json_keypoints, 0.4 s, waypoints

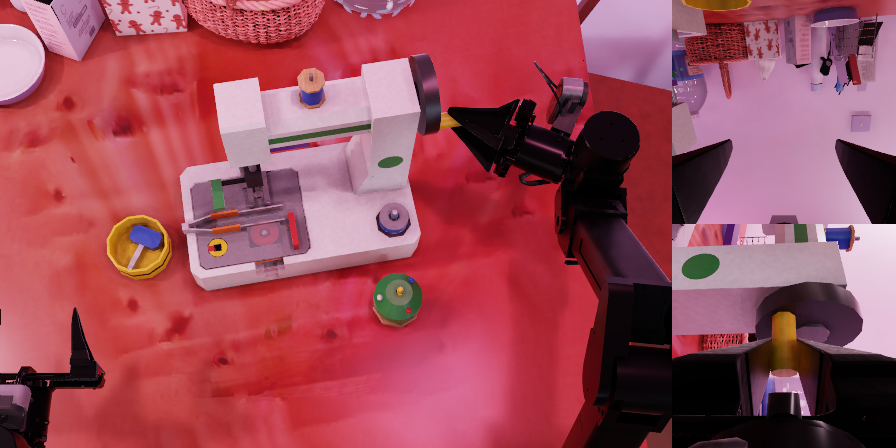R 466 -204 224, 46 89 -1, 3 0 100, 18. L 243 304 170, 100 -1 -4, 1 100 6, 88. Camera -13 -43 1106, 36 -1 -93, -3 -100 0
{"right": {"points": [411.0, -310.0, 225.1, 465.7, -203.5, 204.7, 467.0, -203.6, 242.6]}, "left": {"points": [123.4, 305.6, 174.7, 243.9, 358.2, 173.2, 242.6, 250.7, 166.5]}}

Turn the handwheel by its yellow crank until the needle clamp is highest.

{"right": {"points": [411.1, -311.2, 257.8, 464.4, -203.6, 241.6, 464.7, -203.9, 274.4]}}
